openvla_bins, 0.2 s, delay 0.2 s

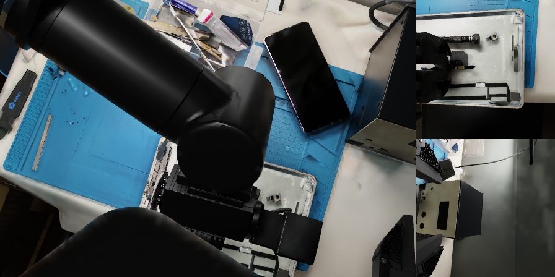R 265 84 622, 16 -88 44, 99 16 -5, 82. L 1 111 807, 0 18 98, -28 94 -17, 9. Camera 838, 0 -18 -98

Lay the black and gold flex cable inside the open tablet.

128 128 128 128 128 128 255 128 129 129 128 128 128 74
